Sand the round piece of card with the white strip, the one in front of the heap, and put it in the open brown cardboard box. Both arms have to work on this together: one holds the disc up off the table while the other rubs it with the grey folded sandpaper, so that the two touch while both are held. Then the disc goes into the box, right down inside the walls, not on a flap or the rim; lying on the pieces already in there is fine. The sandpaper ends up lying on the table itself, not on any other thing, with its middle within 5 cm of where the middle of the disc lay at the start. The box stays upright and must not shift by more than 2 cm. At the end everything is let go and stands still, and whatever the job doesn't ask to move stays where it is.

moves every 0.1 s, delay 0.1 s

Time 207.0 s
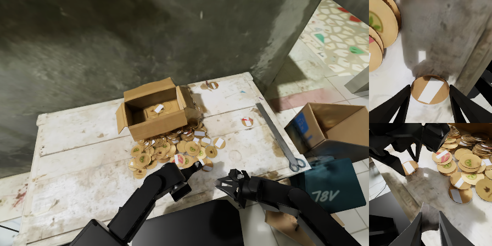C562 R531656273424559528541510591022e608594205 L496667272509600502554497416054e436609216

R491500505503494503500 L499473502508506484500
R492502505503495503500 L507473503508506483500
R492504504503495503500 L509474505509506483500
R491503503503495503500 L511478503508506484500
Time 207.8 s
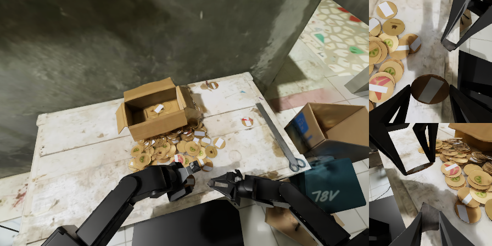C562 R525657273415549522528506596022e608596212 L508652274558580516535493406054e424605214

R492500504503497502500 L505502502504505494500
R492500503502497502500 L507501503505505491500
R492500503502496502500 L504504501503504493500
R494500505502497502500 L500504500502503497500
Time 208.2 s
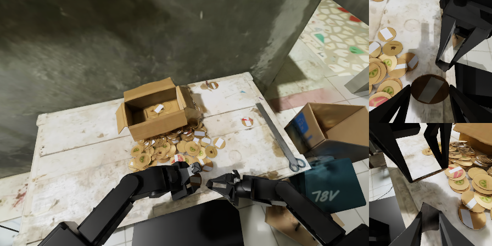C562 R524657272413546519524504597022e608596214 L513650275570569517528495404054e423605216

R491500504502497502500 L498503500504505493500
R489500502503496503500 L497501501506507487500
R491499503502496503500 L491506501504504494500
R490499504502496502500 L491507500504504495500
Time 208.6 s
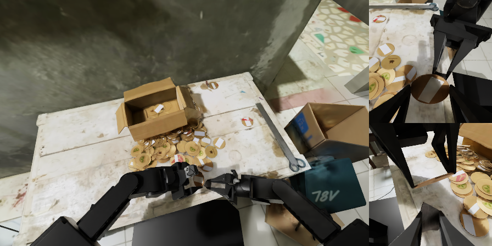C562 R522658272411543516519503598022e607596217 L513651276581557516521497402054e420604219

R489499504504496503500 L498500498505506487500
R489499502503497503500 L494504499503505493500
R492499503 L491508501
R493498504 L496503499
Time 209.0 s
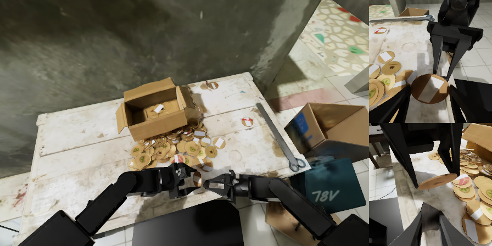C562 R521658272410541513515501599022e607597219 L514650275588546515516500401054e418603221

R493497505 L498501499
R493497504 L498501500
R493497505 L498501500
R494498503 L497500500
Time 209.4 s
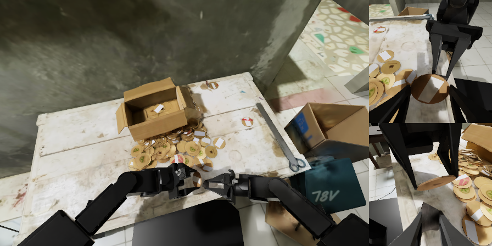C562 R520658272409540513515501599022e607597219 L514651275588546514516500401054e418602222

R497499501 L497500500
hold
hold
hold
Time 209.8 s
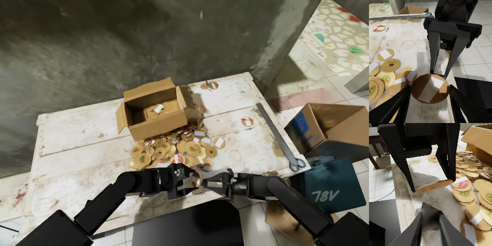C562 R519657273409540513515501599022e606597220 L513651275587547514516500401054e417602222

hold
R494497502
R489495504
R487492503
R489491502
R492491502
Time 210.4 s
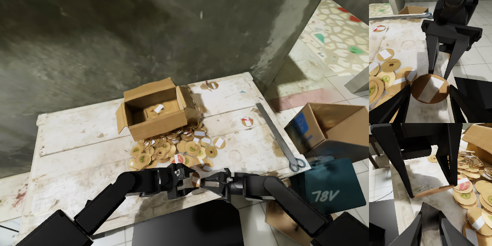C562 R517658273410541513515501599022e605598220 L513651275587547514516500401054e417602222

R493493503
R493493507
R494494511
R495494516
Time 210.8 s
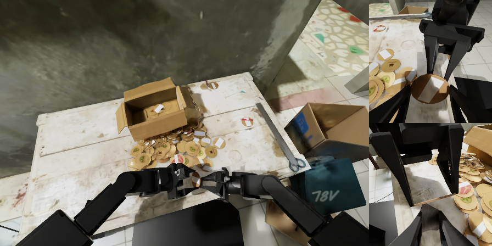C562 R515656274410541513514501599022e604599220 L513651275587547514516500401054e417602222

R495495517
R499497506
R504499495
R504499486
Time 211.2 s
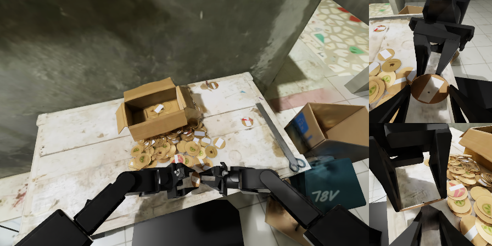C562 R514656278409540514515500599022e603599222 L512651275587547514516500401054e417602222

R503498481
R501497487
R498496496
R497495507
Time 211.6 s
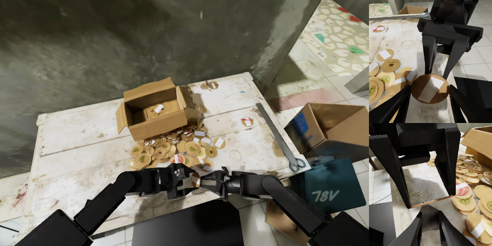C562 R515656274409540514515500599022e603599220 L513651275587547514515500401054e417602222

R497496511
R496496516
R495496517
R500497504
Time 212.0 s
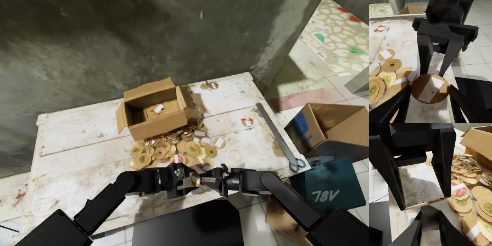C562 R514656277410541513514500599022e603599222 L513651275587547514516500401054e417602222

R504499493
R504499485
R503498480
R501497488
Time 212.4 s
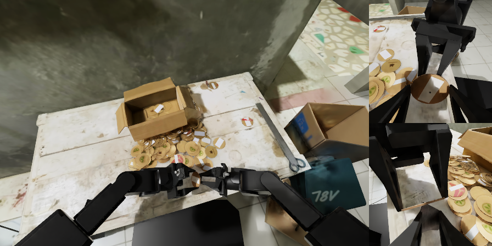C562 R514656276409540515516500599022e603599222 L513651275587547514515500401054e417602222

R498496496
R497495505
R498496507
R497496511
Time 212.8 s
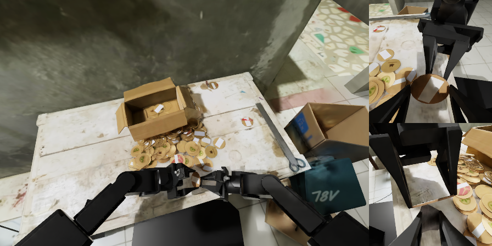C562 R515656274410541513515501599022e603599220 L513651275587547514515500401054e417602222

R496496512
R496496511
R496496510
R496497508
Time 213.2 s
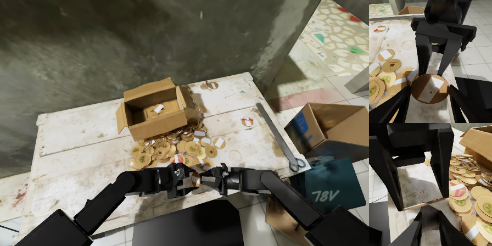C562 R514656277410541513514500599022e603599223 L513651275587547514516500401054e417602222

R497497506
R497496504
R498497502
R497496502
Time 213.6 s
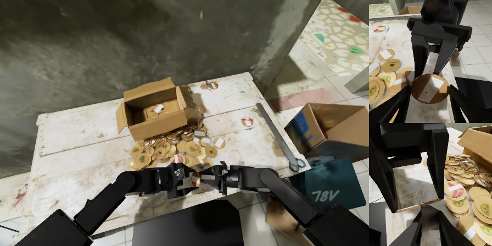C562 R514656278410541513515500599022e602600224 L513651275587547514516500401054e417602222

R498497502
R498497502
R498497502
R498497502
R498498502
R498498501
R498499501
R498499501
R498499501
R499498501
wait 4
R496503498499500497500 L491490502499497501500
R493506496499500494500 L481480504497494502500
R488506493499500492500 L475473511496488502500
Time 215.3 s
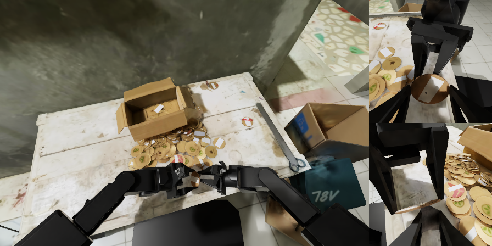C562 R511656279411543513515501599022e600601224 L510648276586549515519497402054e416601220

R489509490498501491500 L473476517496484504500
R489508489497501492500 L476478522495483504500
R489509486496501491500 L477479525495483503500
R490509487497501491500 L478482530496483504500
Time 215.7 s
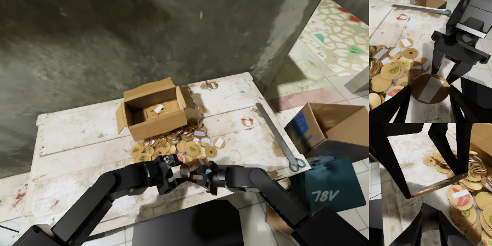C562 R505657278416552513515500599022e595603223 L501642282578556527539491408054e414600213

R489508488497501492500 L481483529495483503500
R489510487497501491500 L485485530494482502500
R488509487497501491500 L489485530495482502500
R488510485497500491500 L490486531495483502500
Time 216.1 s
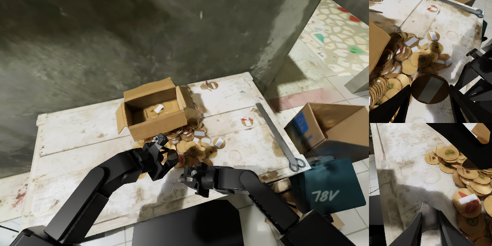C562 R498657276422561514517500599022e589606221 L491639293564566539561486422054e416601212

R488510485497500491500 L489485534495483501500
R489512484497500491500 L488485538496483502500
R488511484497500491500 L489485540497483502500
R489513484496500490500 L490488539496482502500
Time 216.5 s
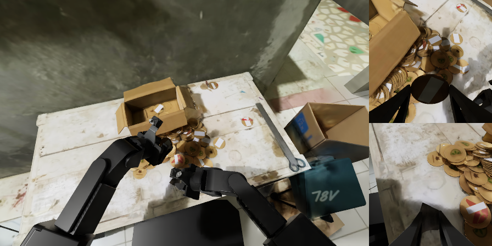C562 R491659274430571513518500598022e580609219 L485636306548574546581483443054e425605215

R487511485497500491500 L489491538495482503500
R488513485497500490500 L489493537495483503500
R489514483496500490500 L488497537494483503500
R489516482496500490500 L488500536493482503500
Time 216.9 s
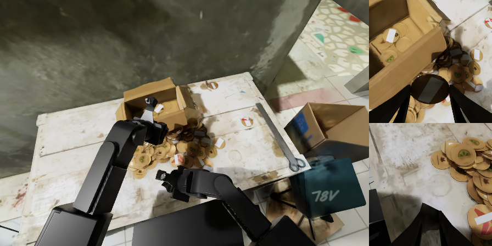C562 R484659273438578513519499598022e572610218 L479634320531581550593485466054e434608224

R490517482496500490500 L490501536493482502500
R491520481495500489500 L491502536493482502500
R491521482495500489500 L489504536492482503500
R491522482495500490500 L491505535492483503500
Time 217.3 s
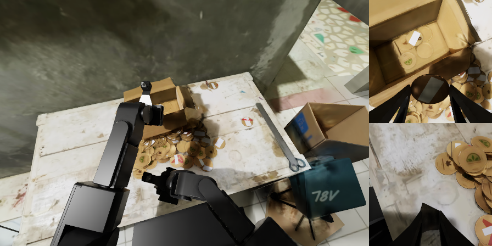C562 R478660271446583513521499598022e564611218 L474634332515586549599488490054e442609235

R492523482496500489500 L491505535492483503500
R497526483496500489500e492500505 L492507531492485502500
R500525484496499491500e498500508 L494508527493487502500e508489536
R506526487496498491500 L495508520494489502500e503489530
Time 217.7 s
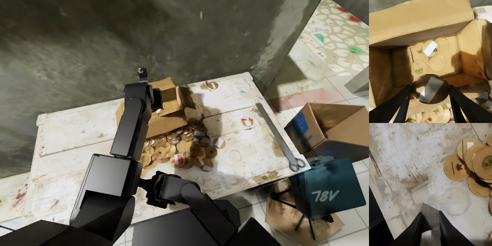C562 R472664268454588511522499597022e557612219 L469634345501590543599493514054e449606249

R509520494498499493500 L499507511496496502500
R508515494498499496500 L498506508497496502500
R509514494499499496500 L497506508496494502500
R510515494499500496500e510500507 L501504511497495501500
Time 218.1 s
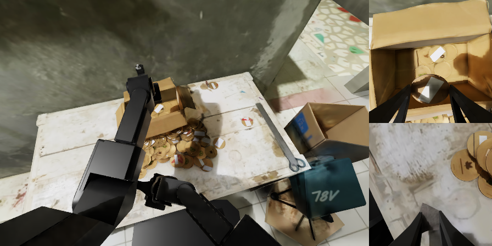C562 R471667267458590509522500598022e556612221 L466636349494592538597497524054e450603257

R510515493499500496500e511500508 L504501512498496500500
R513516493499497495500 L502503508498496500500e498493515
R519519493498499494500 L500504507497496500500e496492514
R517519493498499495500 L499503508498498502500
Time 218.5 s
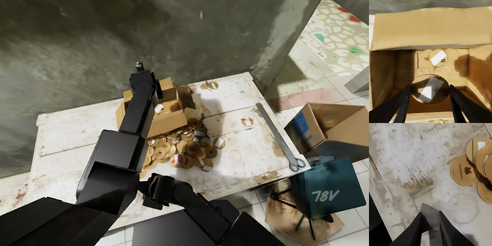C562 R469667267457590510522500598022e556612223 L467637353492593535595497530054e451601262

R515517493499499496500 L492503508498496502500
R516517493499499495500 L495503504498498501500
R516516493498499495500e511500503 L497502502
R516515494498500495500e511500503 L498501501
